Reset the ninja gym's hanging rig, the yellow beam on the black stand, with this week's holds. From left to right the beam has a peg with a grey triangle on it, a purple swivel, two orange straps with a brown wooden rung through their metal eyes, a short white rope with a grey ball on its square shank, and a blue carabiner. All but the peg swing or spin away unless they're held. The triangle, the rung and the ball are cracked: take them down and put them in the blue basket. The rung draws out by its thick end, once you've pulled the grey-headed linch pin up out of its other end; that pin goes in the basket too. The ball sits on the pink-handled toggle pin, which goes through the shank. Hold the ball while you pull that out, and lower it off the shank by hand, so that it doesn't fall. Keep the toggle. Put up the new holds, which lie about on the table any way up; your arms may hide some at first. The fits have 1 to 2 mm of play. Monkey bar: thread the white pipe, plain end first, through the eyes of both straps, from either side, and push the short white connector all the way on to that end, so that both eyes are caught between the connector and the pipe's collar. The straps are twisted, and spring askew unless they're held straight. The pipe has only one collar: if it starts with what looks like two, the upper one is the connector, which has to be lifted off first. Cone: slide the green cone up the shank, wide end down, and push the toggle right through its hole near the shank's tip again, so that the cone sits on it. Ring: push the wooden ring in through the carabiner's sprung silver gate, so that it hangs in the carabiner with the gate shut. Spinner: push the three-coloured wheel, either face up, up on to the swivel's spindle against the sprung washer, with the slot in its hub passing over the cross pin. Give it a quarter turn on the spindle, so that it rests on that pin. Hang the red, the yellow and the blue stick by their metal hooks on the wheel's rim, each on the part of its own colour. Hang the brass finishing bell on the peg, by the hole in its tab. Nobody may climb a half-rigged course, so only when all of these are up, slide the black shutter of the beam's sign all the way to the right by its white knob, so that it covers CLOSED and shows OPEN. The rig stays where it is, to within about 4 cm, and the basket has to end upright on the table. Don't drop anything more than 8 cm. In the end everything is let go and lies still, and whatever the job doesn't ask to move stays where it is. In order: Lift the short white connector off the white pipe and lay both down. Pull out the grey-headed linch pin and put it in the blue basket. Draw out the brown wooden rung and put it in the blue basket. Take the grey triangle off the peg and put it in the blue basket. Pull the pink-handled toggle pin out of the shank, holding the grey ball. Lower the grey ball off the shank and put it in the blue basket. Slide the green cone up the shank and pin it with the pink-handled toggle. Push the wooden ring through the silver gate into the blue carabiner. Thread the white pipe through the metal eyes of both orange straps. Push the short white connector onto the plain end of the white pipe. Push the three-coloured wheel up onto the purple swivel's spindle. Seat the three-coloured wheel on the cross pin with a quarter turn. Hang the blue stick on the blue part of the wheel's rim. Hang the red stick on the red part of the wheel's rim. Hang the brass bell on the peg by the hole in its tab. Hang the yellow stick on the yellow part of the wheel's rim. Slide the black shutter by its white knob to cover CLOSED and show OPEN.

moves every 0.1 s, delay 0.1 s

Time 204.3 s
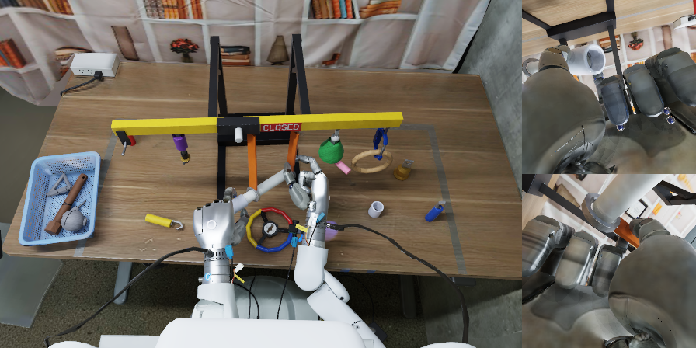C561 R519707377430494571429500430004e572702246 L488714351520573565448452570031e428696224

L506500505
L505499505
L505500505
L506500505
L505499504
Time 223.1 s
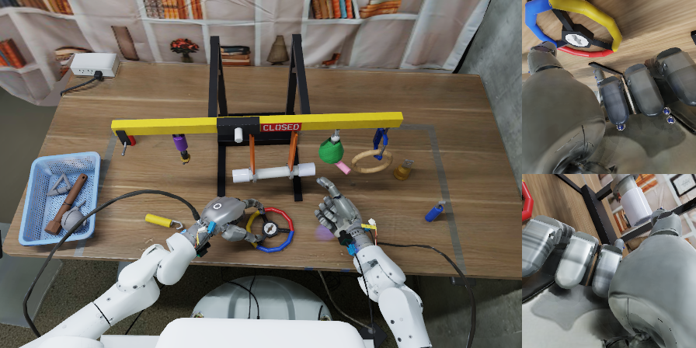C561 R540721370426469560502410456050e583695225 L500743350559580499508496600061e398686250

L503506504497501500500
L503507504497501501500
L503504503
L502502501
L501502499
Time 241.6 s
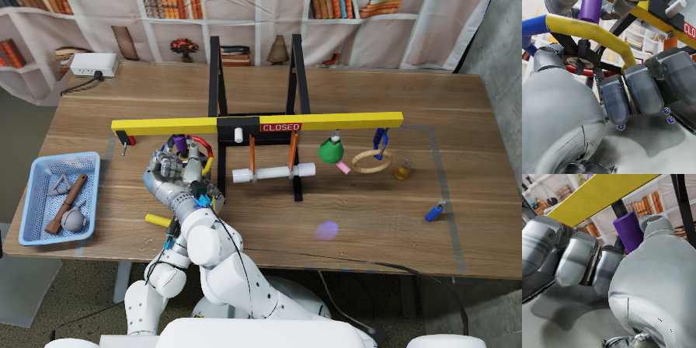C561 R456679373502467594596474489025e546700267 L456697371473419552588501548047e445701236

R500501501500486500500
R500501501500486500500
R500501501499486500500
R500501501499485500500
R500501501500485499500 L500500500500505500490
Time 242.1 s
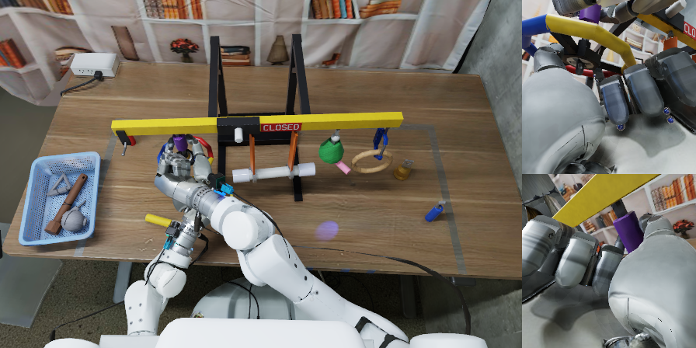C561 R456678373478467592596475514025e560700272 L456697371473419552588501548047e443702237

R500501501500486499500 L500500501500511500490
R500501501500486500500 L500501501500514501490
R499502501500486500500 L500501501500514501490
R500502502500486499500 L500502501500513501490
R500502502500486499500e507495510 L500502501500513501490
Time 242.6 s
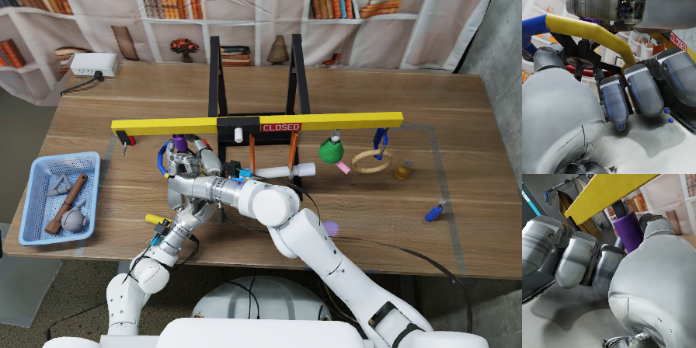C561 R456678373455467583589475538025e570698278 L456697371484419556596500528047e433701243

R499502502500486499500e503496510 L500503501500514500490
R500502502500486500500 L500503501500514500490e463491526
R500502502500486500500 L501503501499516501490e459487531
R500502502500486499500 L502504501499517501490
R500503502500492499500 L501505501499511501490
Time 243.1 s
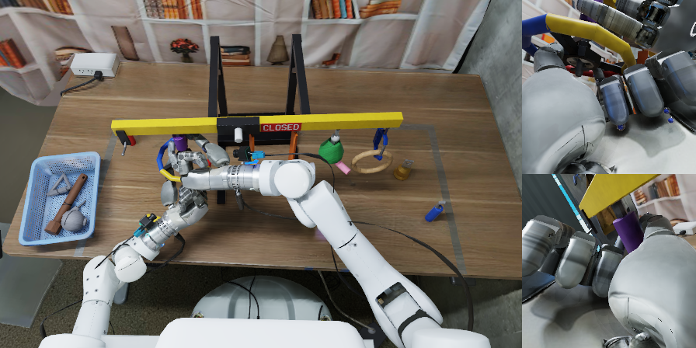C561 R456678373436467569577475559025e573695284 L455697371498419558600500503047e419698254

R500503502 L501507501499504501490e485492513
R500502501 L501506501e489495504
R499502501e496502497 L502505500
R499502501e496502497 L501503501
R500502501 L501503501
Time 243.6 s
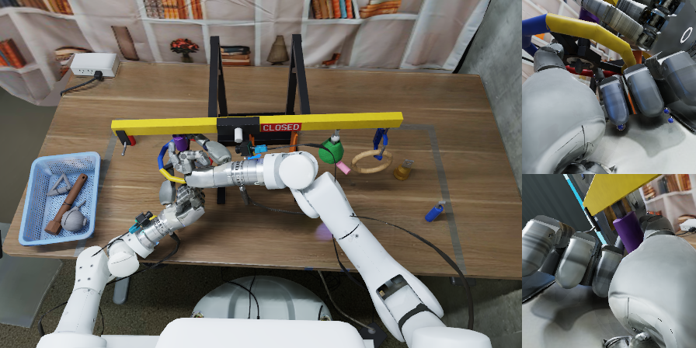C561 R456678373434467568575474561025e573693287 L456698371500419558600500500047e414695260

R500502501 L501502501
R500502501 L501502501
R500502501 L501502501
R500502501
R500502501
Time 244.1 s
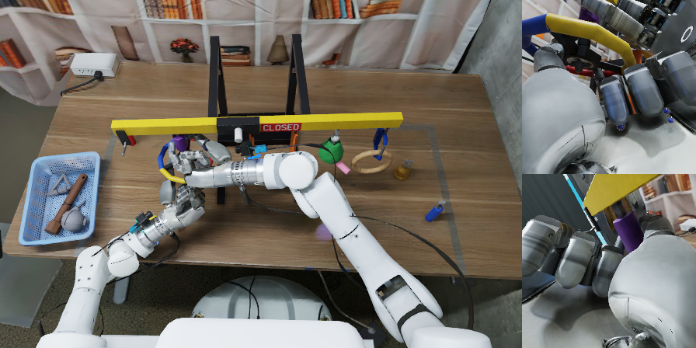C561 R456678373434467568575474561025e573694286 L456698372500419559600500500047e414695260

R500502501
R500502501
R500502501 L500501500500500500521
R500502501 L500501500500500500521
R500502501 L500501500500500500514
R500502501
R500502501
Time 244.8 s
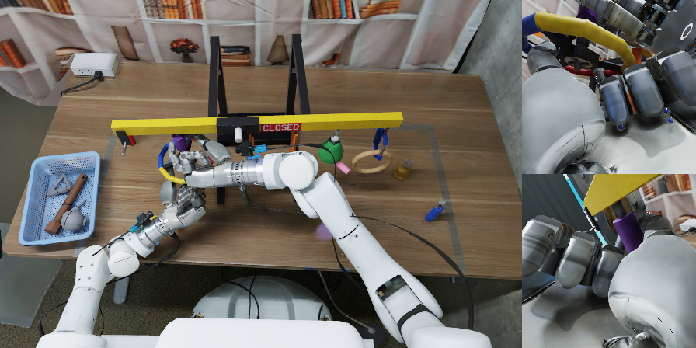C561 R456678373434467568575474561025e573694286 L456699372501419559600501499062e414695260

R500502501
R500502501
R500502501
R500502501
R500502501 L500504494
R500502501 L500507488
R500502501 L500509487
R500502501 L500504492e487494496
R500502501 L500502494e483492498
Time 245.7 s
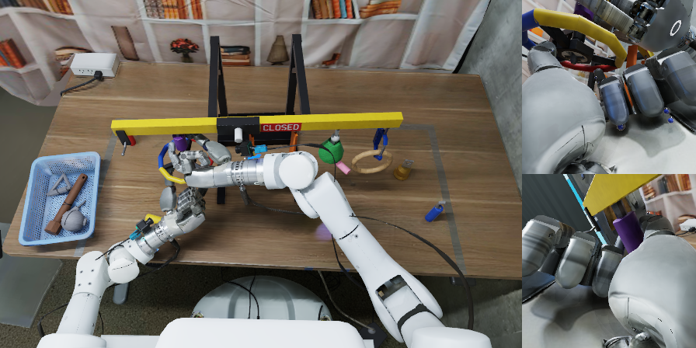C561 R456678373434467568575474561025e573694286 L455701368499419559600499501062e413695258

R500502501 L505506492
R500502501 L506507491
R500502501 L502505492
R500502501 L500504493e489494498
R500502501 L500504493e487492500
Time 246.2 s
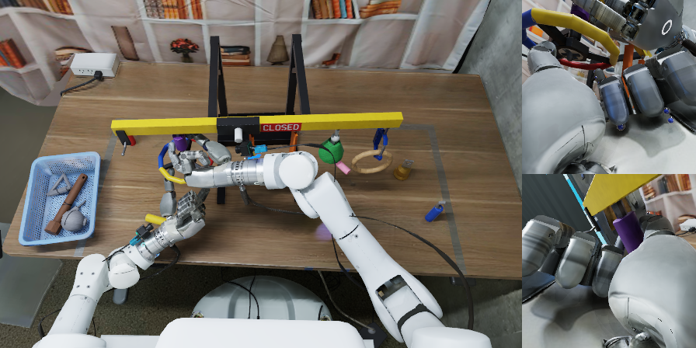C561 R456678373434467568575474561025e573694286 L455703365499419559600500501062e410693257

R500502501 L504504494
R500502501 L505503496
R500502501 L502501499
R500502501
R500502501
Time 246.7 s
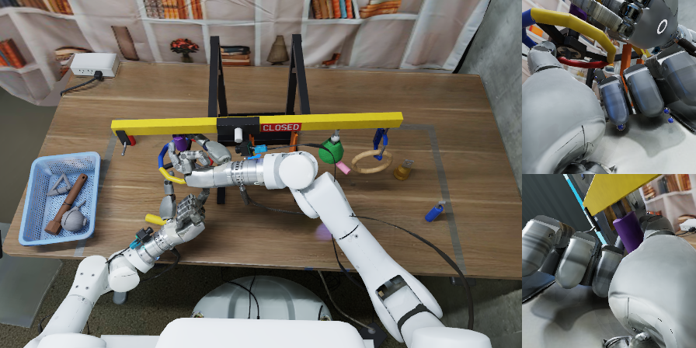C561 R456678373434467568575474561025e573694286 L456704364501419559600500500062e406691257

R500502501
R500502501
R500502501
R500502501
R500502500500500500526 L498504501501502508480
R501502500500500500526 L496508503502505516480
R511507490500500500514 L493509505502505519491
R521511480 L492508506502504518500
R517509483 L495505503501503511500e483485508
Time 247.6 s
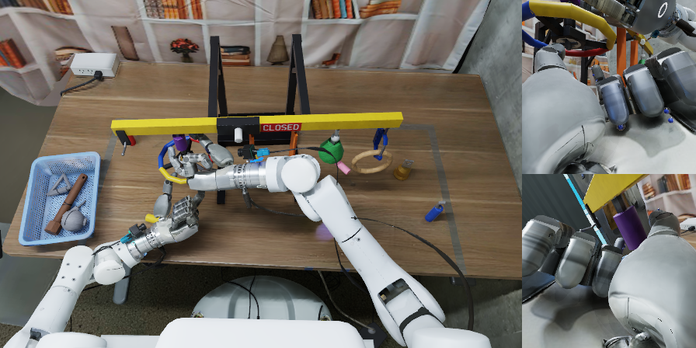C561 R460682370434468568575474561045e576694283 L455709365524421556597525493043e401687260

R520504486502502498500 L496503503501503510500e483484509
R528504486503504496500 L500508501501505513500
R526505488502503496500 L500508501501504512500
R527502491504504495500 L498504503502502510500
R533502494505506493500 L498506502502503511500
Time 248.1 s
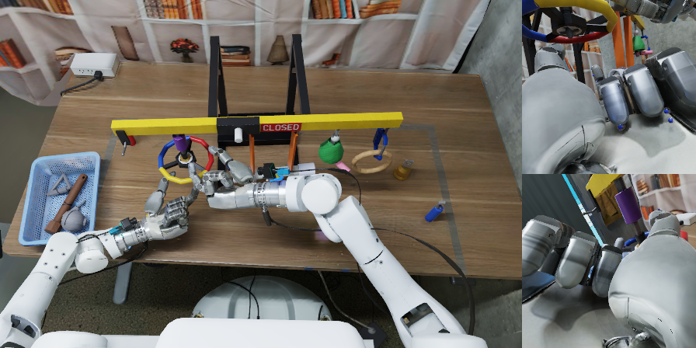C561 R471684364435469570576466556045e586695273 L453711366542426553590542489043e394681264

R537502494505507492500 L496505503502503512500e488485507
R524499495504504495500 L497502503501502508500e489487505
R524499495504504495500e523490488 L500504500501503508500
R531502494505506493500e529486484 L501507499501503510500
R536503493506507492500 L498506502502503512500
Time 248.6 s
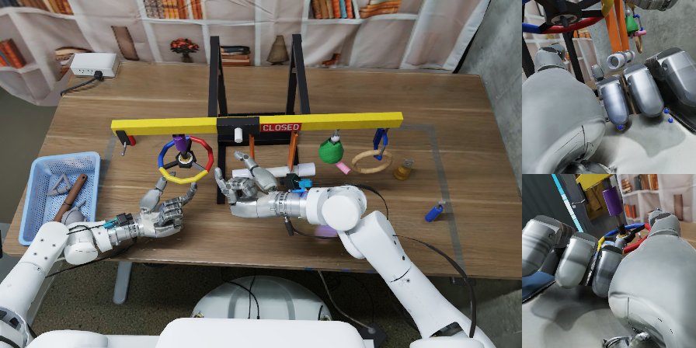C561 R488686361439471574576451543045e598691263 L452715367558435548579560486043e390675266

R522500494504504495500 L498502502502502508500
R524501495504504495500 L498502503502502508500
R531502495505505493500 L498505502503503510500
R537503493505506491500 L497505503503503512500
R524500495503504494500e519484486 L498501503502502508500
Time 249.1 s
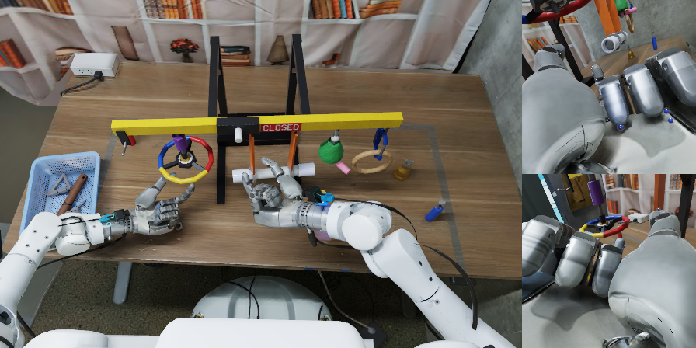C561 R502688359442473577573440533045e608685255 L451718367570443544568572485043e388672267

R524501495504504494500e519482486 L499500502502501505500
R531502494505505492500 L499502502502501505500
R536504493505505491500 L499503501502502506500e495492503
R524501495504503494500 L499501501501501504500e496493502
R524501495504503494500 L500501501501501504500
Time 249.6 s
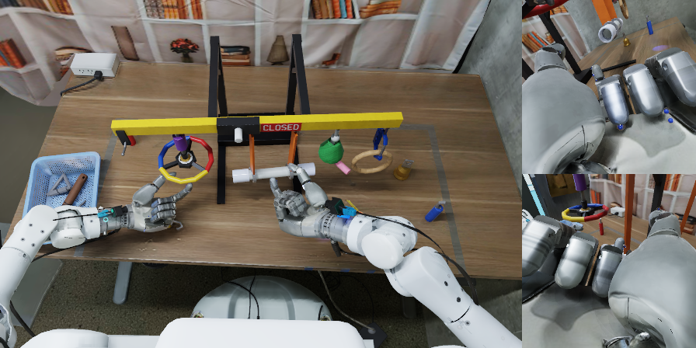C561 R515689357445474579567430523045e616675245 L449718369576449541561578486043e386669268

R531502494505504492500 L500503500501502506500
R536504493505505490500 L499503501502502507500
R524502495503503494500 L499500501501501504500
R523501494504502494500 L499501501501501504500
R531502494505503491500e506481476 L498502502502501506500
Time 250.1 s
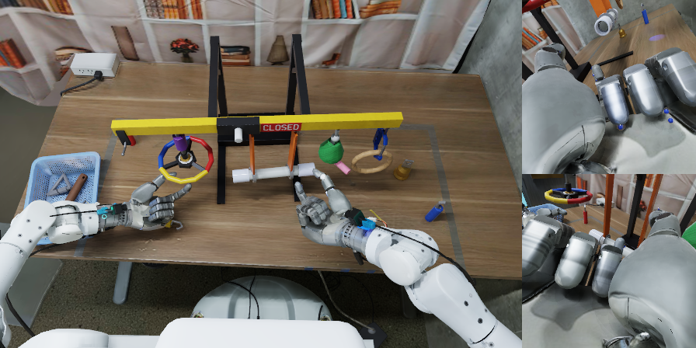C561 R529690354446474580558420513045e619668234 L449720369581455538553584486043e385667268

R537505493505504490500e504480472 L498502503503502507500
R524502495504503493500 L499500502502501505500
R524504495504503492500 L499500503502501506500
R530504494506503489500 L498502502503502507500
R532505494505503489500 L498502503503502507500
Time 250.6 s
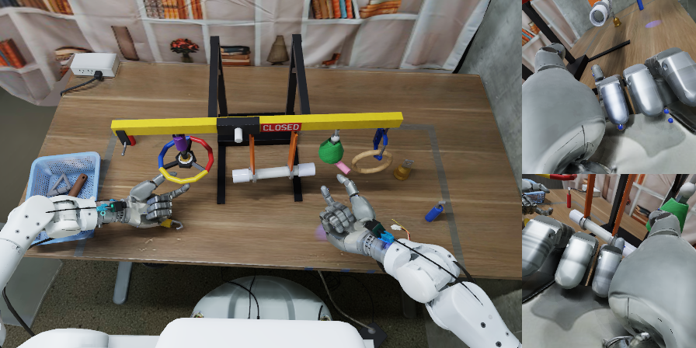C561 R545692352447476581544410502045e620661223 L448722370587464534542590488043e384665269

R531506494506503487500 L496502505505503511500
R533507494507503483500 L495504507507504517500
R530510493507502482500 L494502508507504517500
R526509494508501483500 L496500507506504514500
R523511494507501483500 L495502507506504514500
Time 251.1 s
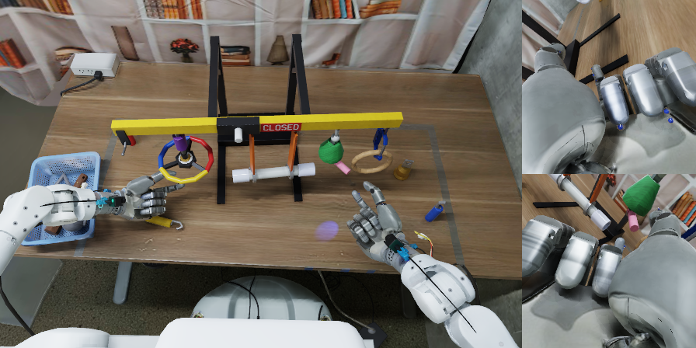C561 R560695350444480580516402487045e619656213 L445725372595484526518598495043e382661269

R522512494506501482500 L495502508507504515500
R520512494506501483500 L495501508508504516500e499499500
R518512495506501483500e495500490 L496501508508504516500e500500499
R517512495506500483500e495501491 L496500508508504515500
R517512495506500483500 L496501508508505516500
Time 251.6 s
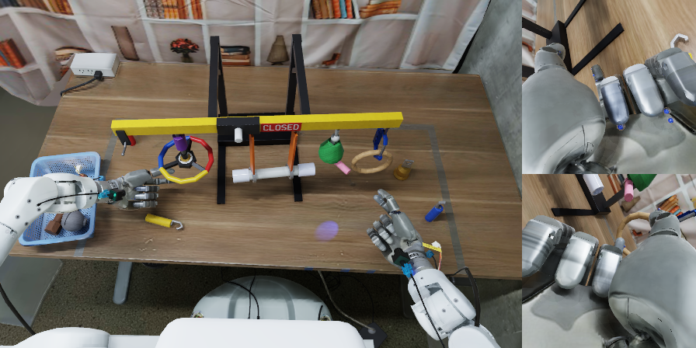C561 R570699348439489579483405473045e617654208 L441727376598509519489599508043e381659270

R517512496506500482500 L494502509508505517500
R517513495506499483500 L496502508508505516500
R516513495506498483500 L496503507508505516500e502503501
R517514496505499482500 L496503507508506516500e502505501
R517514496505498482500 L497501508508506515500
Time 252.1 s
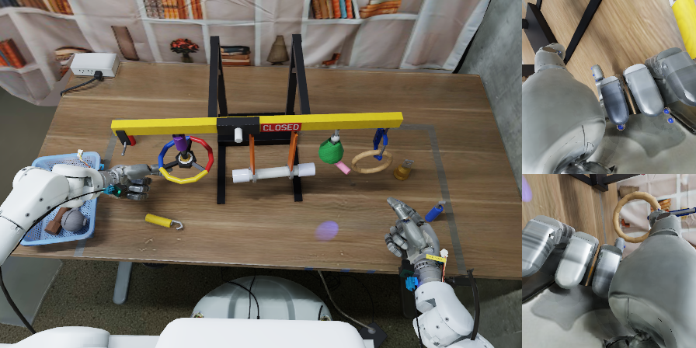C561 R579703346435502576451422460045e617653207 L436729381591539514458587526043e381658271

R518513496505498482500 L497502508509505515500
R518513496504497482500 L497503507509506515500
R518512496504497482500 L496504506508506515500
R518511496504496481500 L496505507509506516500
R518512497504496481500 L496505508509507516500e502506500
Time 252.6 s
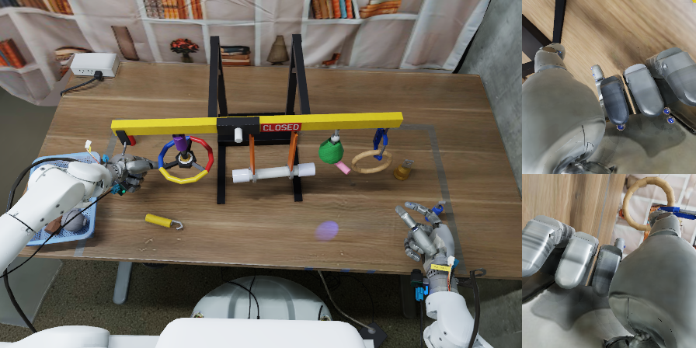C561 R587707345433516573433444451045e617653207 L432731386579560515441568543043e381658271

R519511497503496481500 L497505506508508515500e503507499
R520510497503496482500 L498506506508507514500
R520509497503496481500 L498507505509507514500
R520510498503495481500 L497507505509508514500
R519509498502495481500 L496507505509508514500
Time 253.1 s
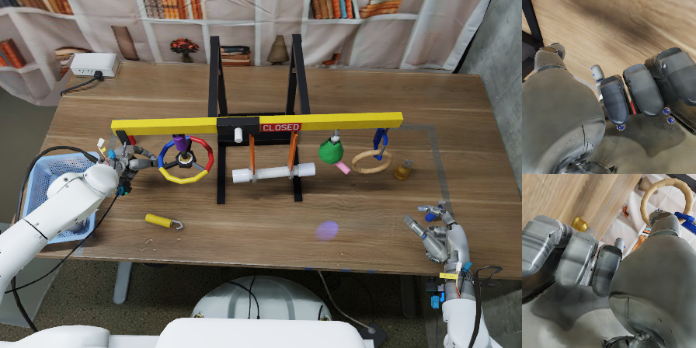C561 R595712343435534568424473442045e618651209 L429733391562577517432541561043e382659272

R520509498502495481500e501499501 L494508506509508515500
R520508498502495481500e501500501 L495508506508508514500
R521508498502495481500 L495508506508508514500
R520507499502494481500 L493508506508509514500e503507498
R520508498502494481500 L492509506507509514500e503507497
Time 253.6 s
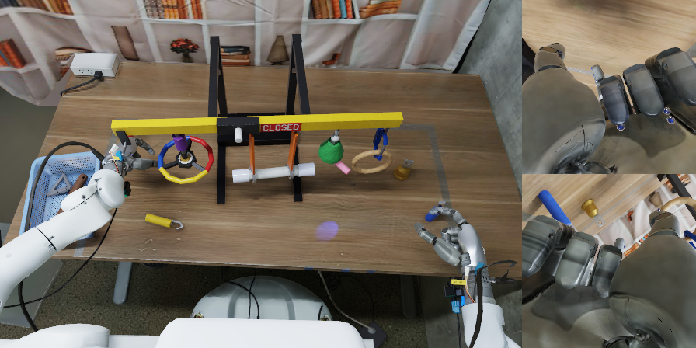C561 R603716342443553563426501432045e620650211 L425734395542588524436510576043e382660272

R520508498502494481500 L492511505507508513500
R520508498502494482500 L493511505507508512500
R520507499501494482500 L492510506507509513500
R520507499501495481500 L491509508507509514500
R519506499501494481500 L490509508507510514500
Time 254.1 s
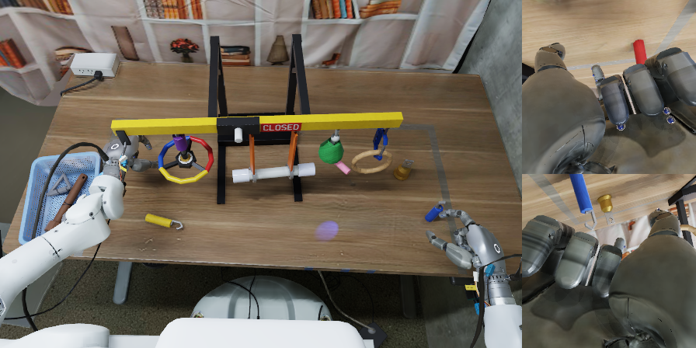C561 R611720340456568559440526424045e622648214 L421737400524592532450483585043e383662272

R520507498501494481500 L490510508507510514500
R520506498501494481500 L489510509506510514500
R520507498500494481500 L490510509506511514500
R520507499500494481500 L489508510506511514500
R520506499501494481500 L488509509505511513500
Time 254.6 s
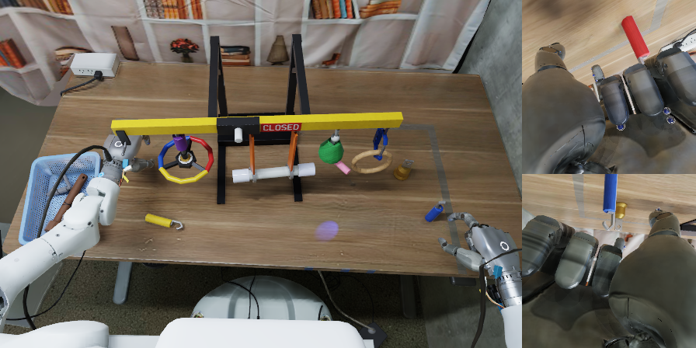C561 R619725339475580554462544418045e624645217 L417740404507591541476462589043e384663274

R518506499500493481500 L488508509505511513500
R518506499500493481500 L488508510505511514500e506507507
R517505501500494481500e501498502 L489507510505511513500
R516505501500494481500e501499501 L489505510505510511500
R513504502501494482500 L487503509504509512500
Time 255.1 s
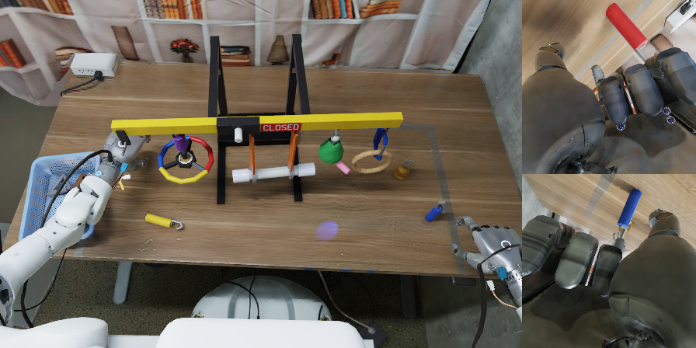C561 R626729338497585552490551415045e626642219 L412743409496587550505451587043e387665278

R512503503501493482500 L490504508503509512500
R509505503500493482500 L491503509504510512500
R508504504501493481500 L491502509504511513500
R503504505501493481500 L491501507502510512500
R500505506500493482500 L493500506501508510500
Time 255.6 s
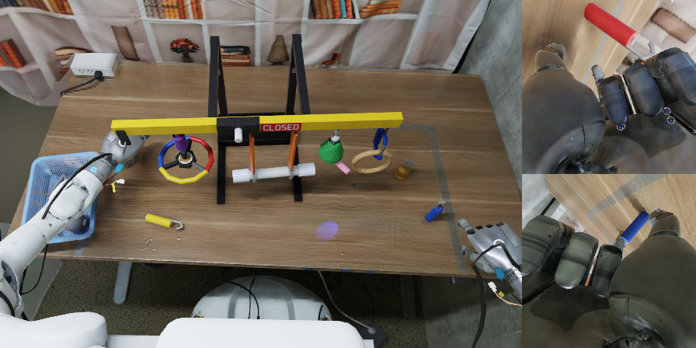C561 R631732339519582553519550416045e627640221 L408745412487582556533450580043e389665284

R495504508500492482500 L495499506502508509500
R493503509501492482500 L496499506502508509500
R489503510501492482500 L495497505500509511500
R487504511501492482500 L495494505500511514500
R485504511501491483500 L495491506499511515500
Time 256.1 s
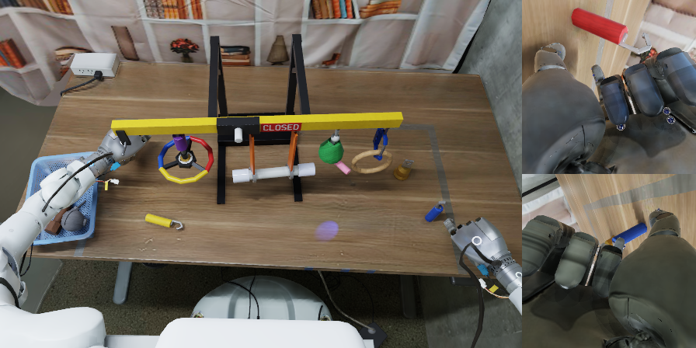C561 R628735343538572558547539421045e628639224 L407744414481577560556458571043e390662289

R485505510501491483500 L493491506498511515500
R491503506501495490500e499505501 L495493504499506508500
R491503505501496492500e499507499 L495493504499505507500
R492503506501496490500 L496496502498506510500
R489502507501495490500 L496493504499506509500
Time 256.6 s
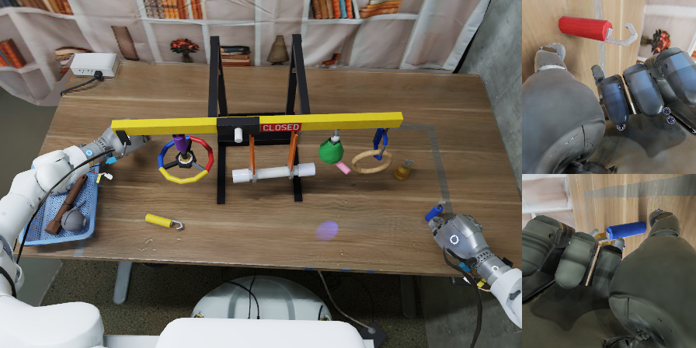C561 R624737347547562563563527427045e628639227 L404742415474575561573474564043e389657293

R493501504501497495500 L498494504500504505500
R495502503500497496500 L499497502499503504500
R495502504500496493500e499506500 L498498501498504506500
R494502505501496492500e499508499 L499496503498504507500
R493502505501496493500 L500495504498504507500
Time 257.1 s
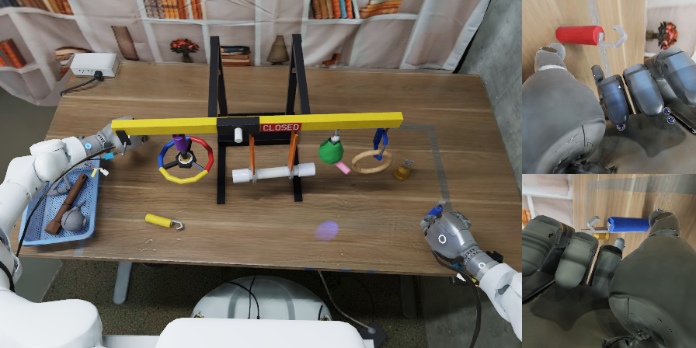C561 R622738349550555567571518432045e629640229 L402740416470573561579484559043e389654295

R493501504501497495500 L502496503498504505500
R496500503 L504498502499502502500
R498500501 L503499501
hold
hold
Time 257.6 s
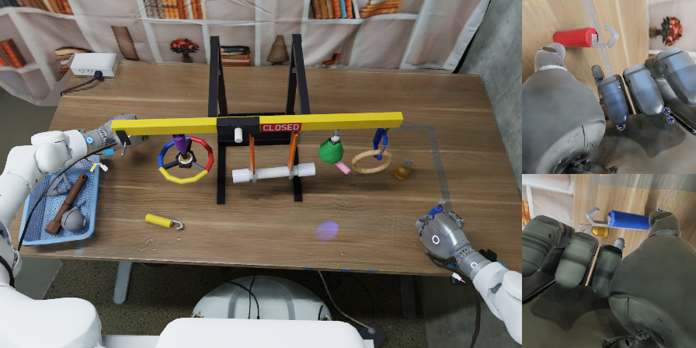C561 R620738350551552568573516433045e629641230 L403739417469573561582488556043e390652297

hold
hold
L498499501499504506500
L497496502497507511500
L500493505497506509500
L503493505499503504500
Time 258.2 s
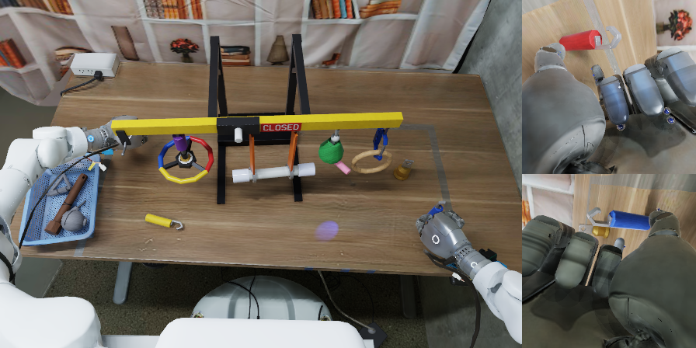C561 R620738350551552568573516433045e629641229 L401738417465571561586499551043e390651299

Re498505495 L502497502
Re498505495
hold
hold
hold
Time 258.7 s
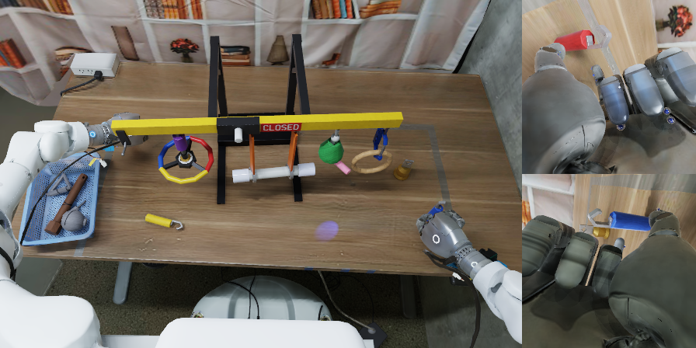C561 R620738350551552569573516434045e628642229 L402737417464571561586500550043e391650300

hold
hold
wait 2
R497504509500503493500 L496508507500498500500
R495507517500506486500 L493515512500496500500
R492504513501503491500 L495512509
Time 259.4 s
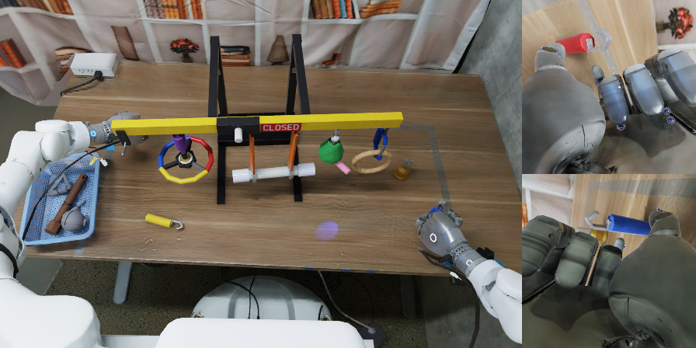C561 R620740353560546566571508430045e628643231 L401740420463571560585500552043e393651302

R493505510500502493500e498514506 L493510507
R499508512500504491500e497518507 L492510508
R495505515501504492500 L493510509
R498505511500502496500 L495505505
R502504507e496515497 L496501502
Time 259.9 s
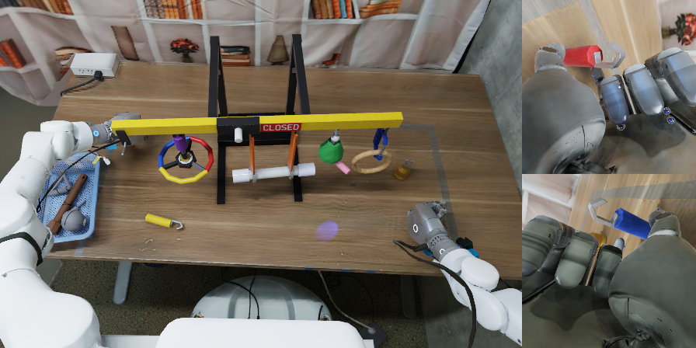C561 R618742359568538563568500427045e628649237 L399744423462571560585500553043e400654308

R507503505e494518490 L498500500
R507503505
R506501507
R507503506
R505503503500500499500e496511496
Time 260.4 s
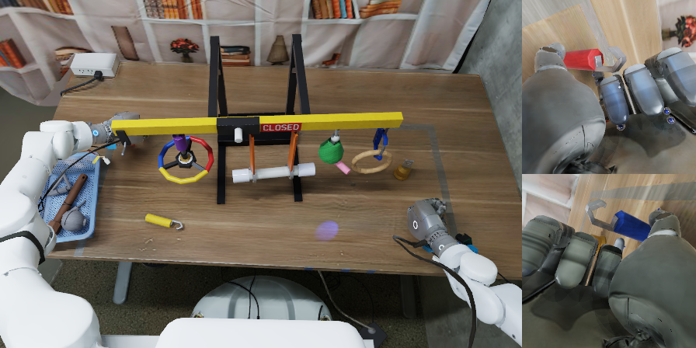C561 R621743361568538563568500427045e627653236 L399744423462571560585500553043e401654308

R503502501e496510494
hold
R501498502
hold
hold
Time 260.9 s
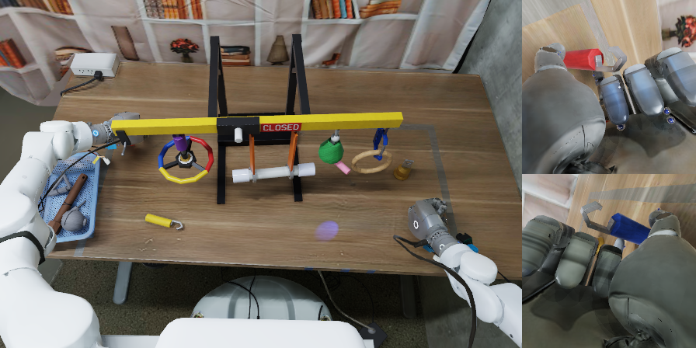C561 R621744361568538563568499427045e626655235 L399744423462571560585500553043e401654308

hold
R501499501500500500460 L499500500500500500462
R501499500500500500460 L499500500500500500462
R501500500500500500488 L499500500500500500488
R500501500500500500489 L500500501500500500488
R500501500500500500489 L500500501500500500488
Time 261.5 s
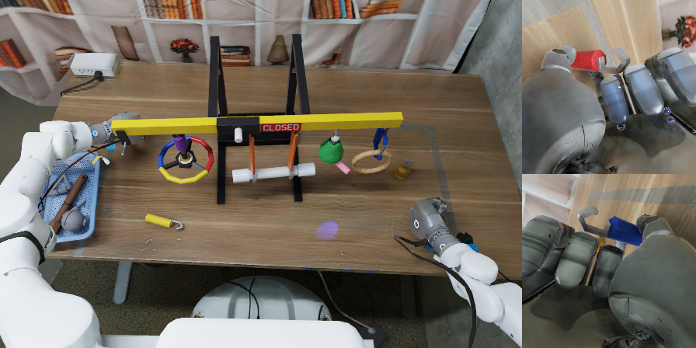C561 R622744362568538563568499427019e626655235 L398745423462571559585500553020e401654308

R500500500500500500489
hold
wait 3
R499484499
R498468499
R488469495498504502490
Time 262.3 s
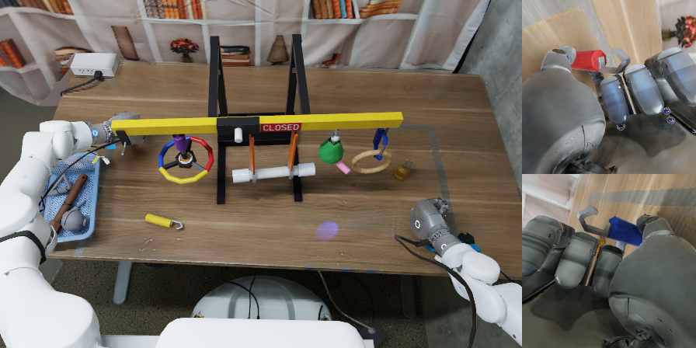C561 R622739361568538562568499427019e626654234 L398744423462571560585500553020e401654309

R479479489495507505490
R468494484493507507490e497505491
R466501483494508507490e496510495
R468503485495507507490
R467504486494506507490
